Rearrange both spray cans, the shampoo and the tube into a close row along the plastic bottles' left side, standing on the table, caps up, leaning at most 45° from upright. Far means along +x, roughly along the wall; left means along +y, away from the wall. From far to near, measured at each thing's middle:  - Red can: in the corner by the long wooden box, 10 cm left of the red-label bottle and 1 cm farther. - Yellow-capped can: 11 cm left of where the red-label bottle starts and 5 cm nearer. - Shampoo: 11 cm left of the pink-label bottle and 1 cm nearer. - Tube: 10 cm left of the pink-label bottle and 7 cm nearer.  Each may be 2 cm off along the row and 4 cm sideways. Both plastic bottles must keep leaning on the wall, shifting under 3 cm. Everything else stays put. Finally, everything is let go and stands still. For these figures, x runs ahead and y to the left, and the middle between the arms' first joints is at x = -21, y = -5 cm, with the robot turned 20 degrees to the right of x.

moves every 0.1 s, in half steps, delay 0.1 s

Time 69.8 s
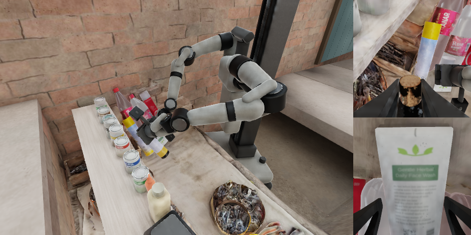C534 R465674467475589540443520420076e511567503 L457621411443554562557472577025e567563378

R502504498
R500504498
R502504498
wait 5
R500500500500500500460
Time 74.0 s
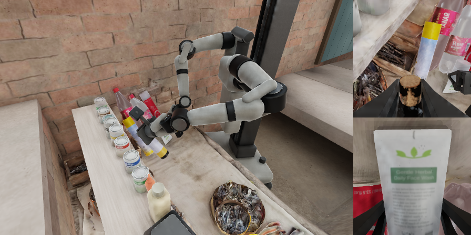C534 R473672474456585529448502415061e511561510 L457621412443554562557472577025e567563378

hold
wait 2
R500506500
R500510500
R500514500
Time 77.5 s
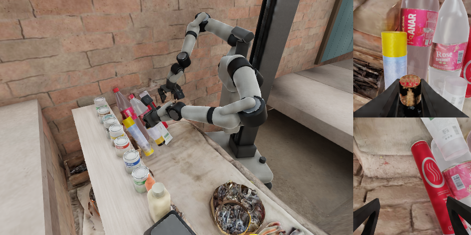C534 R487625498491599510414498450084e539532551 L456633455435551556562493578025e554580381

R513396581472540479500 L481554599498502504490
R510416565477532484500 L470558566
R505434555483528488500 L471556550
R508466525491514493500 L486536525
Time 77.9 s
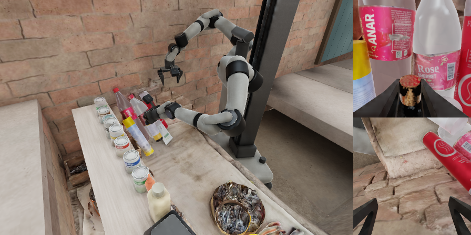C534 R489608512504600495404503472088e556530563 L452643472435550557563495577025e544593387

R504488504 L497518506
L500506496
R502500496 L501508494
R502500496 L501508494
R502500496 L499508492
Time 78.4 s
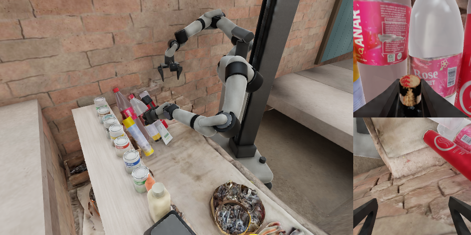C534 R489606513504600493403502474088e558531564 L451644473435550557563494577025e542597390

R502500496 L501506494
L500504496
L498502498
hold
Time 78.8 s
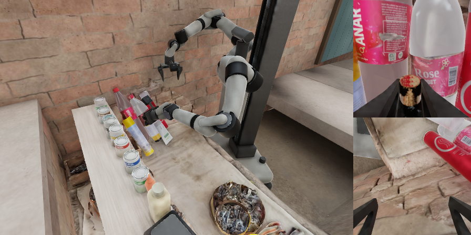C534 R489606512505600493403503474088e558531564 L451645473435551557563495577025e541597390

hold
L498518502498500498490
L497536506496500496490
L501538510
L509526517
L507516513
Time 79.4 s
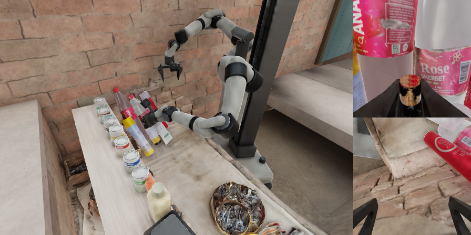C534 R489606512505600493403503474088e558531564 L451650473435553555562496578025e541599391

L503512506
L502506504
L502504504
L502504504
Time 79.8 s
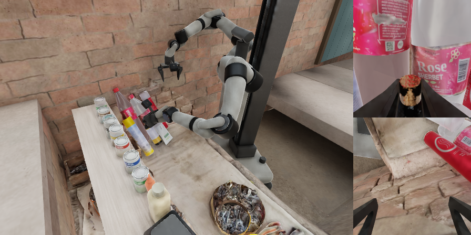C534 R489606512505600493403503474088e558531564 L450651473435553555563496578025e541600391

L502504504
L502504504
L502504502
L502504502
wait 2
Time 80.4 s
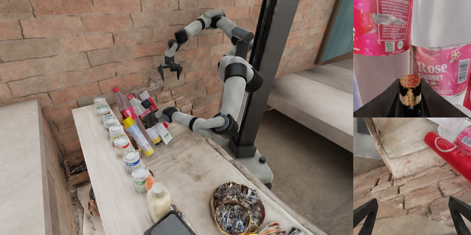C534 R489606512505600493403503474088e558531564 L450651473435553555563496578025e541600392

hold
L502502500500500500514
L502502500500500500509
L502502500500500498508
hold
L498496498
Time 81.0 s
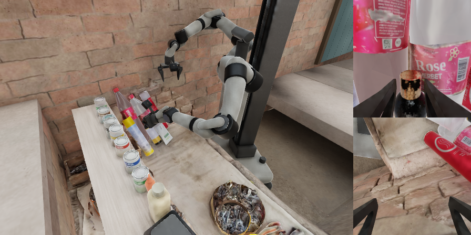C534 R489606512505600493403503474088e558531564 L451652474435553555563495578033e541600391

L498496500
L509490491
L520482482
L531472473
L533470465
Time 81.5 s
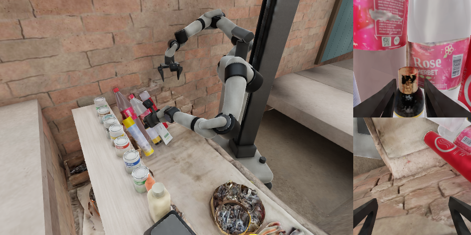C534 R489606512505600493403503474088e558531564 L454649471436553556563495577033e543597389

L503466450504504500511
L470466435508508499511
L435472422510508499520
L419474422512508499515
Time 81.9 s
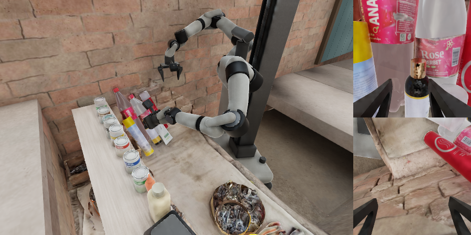C534 R489606512505600493403503474088e558531564 L451644461440551562567490574050e546592385

L429482441512508497517
L443480461512508499510
L471484487508506499505
L488490497
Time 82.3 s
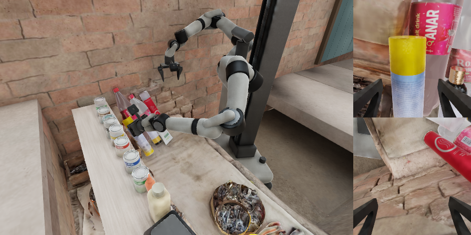C534 R489606512505600493403503474088e558531564 L439642449443548567569484570066e544591386

L499492506
L499494506
L500494504
L500494504
L500496502
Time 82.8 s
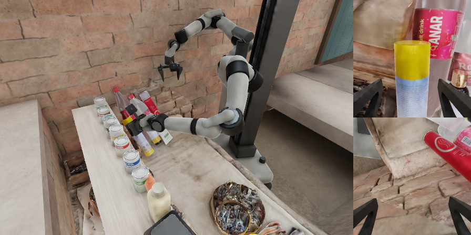C534 R489606512505600493403503474088e558531564 L439641450443547567570484570066e544591386

L500496502
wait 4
L495510512
L488518523
L479524528
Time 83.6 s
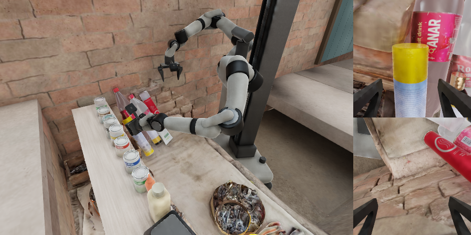C534 R489606512505600493403503474088e558531564 L437641453444546569571483569066e542592388

L478526524
L478526522
L480524520
L485522515
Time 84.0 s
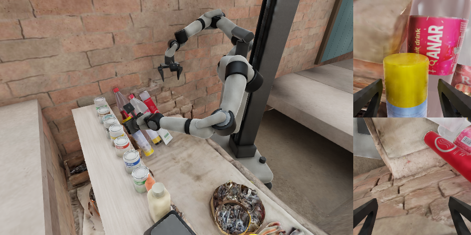C534 R489606512505600493403503474088e558531564 L433644459444546569571483568066e538596392

L487520509
L494518499
L498514496
L501512492
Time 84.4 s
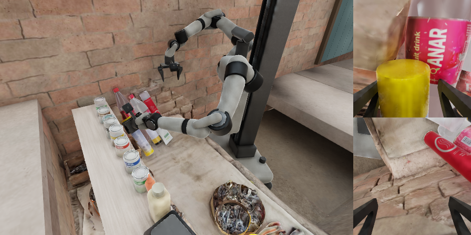C534 R489606512505600493403503474088e558531564 L432645461444545569571483568066e536597394

L501512492
L499512492
L499512492
L501510494
L500504498
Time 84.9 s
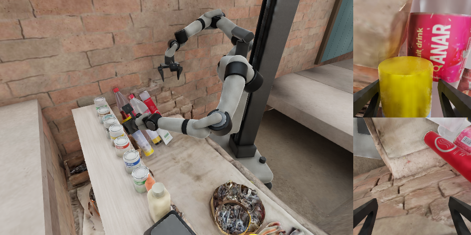C534 R489606512505600493403503474088e558531564 L432647460444546568571484569066e536598394

hold
hold
hold
L500500500500500500460
L500500500500500500460
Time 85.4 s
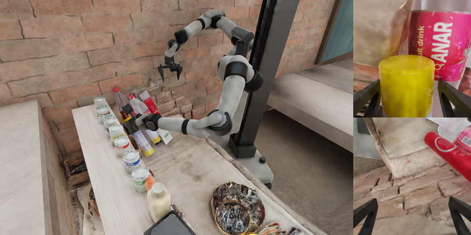C534 R489606512505600493403503474088e558531564 L432647460443547568570484570053e536598394

L502500502500500500460
L502498502500500500460
L500498500500500500460
L515480489
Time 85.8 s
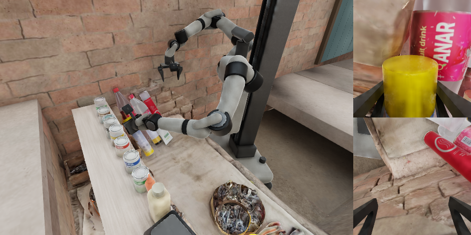C534 R489606512505600493403503474088e558531564 L431647460443547568570484570053e537597393

L530462481
L547458496500502502490
L551464513495500506490
L545474538495502508490
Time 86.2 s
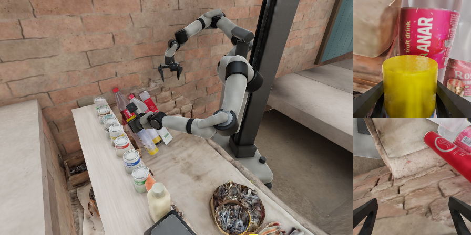C534 R489606512505600493403503474088e558531564 L440642459443548567570485570053e541594389

L536490547497502506490
L517494532
L505490514
L494488501
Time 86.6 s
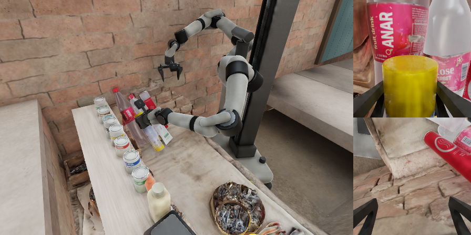C534 R489606512505600493403503474088e558531564 L446644465444549567571486569053e542593388

L494486501
L494486501
L494486501
L496488502
L498492502
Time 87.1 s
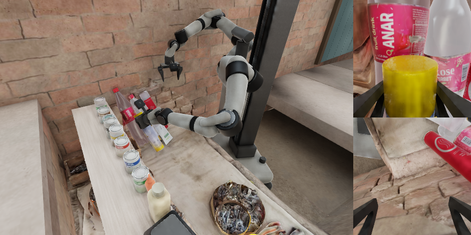C534 R489606512505600493403503474088e558531564 L446643466444548567571487569053e542593388

L498494502
L498496500
hold
hold
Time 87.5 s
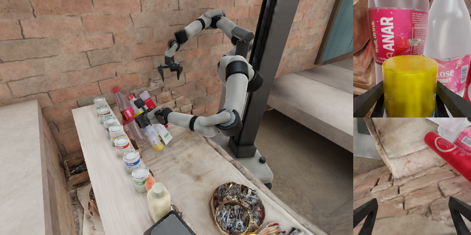C534 R489606512505600493403503474088e558531564 L446642466444548567571487569053e542593388

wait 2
L500510502
L498522504
L500532504
L504540502
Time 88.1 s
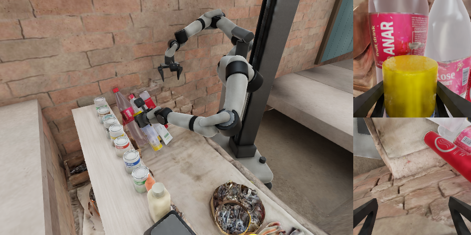C534 R489606512505600493403503474088e558531564 L444643466443547567572489569053e542594388

L508536501
L506528501
L506520501
L504518500
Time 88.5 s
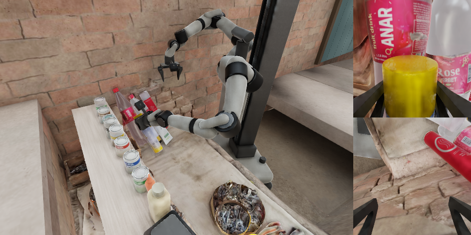C534 R489606512505600493403503474088e558531564 L445646466442547567571489569053e542596389

L504516500
L504516498
L504516498
L504516498
L504514498
L504512498
L504510496
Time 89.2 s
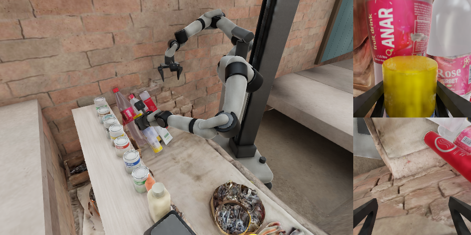C534 R489606512505600493403503474088e558531564 L444646466442546567571488569053e542596389

L502508496
L502506498
L502506498
L500504498
L500504498
hold
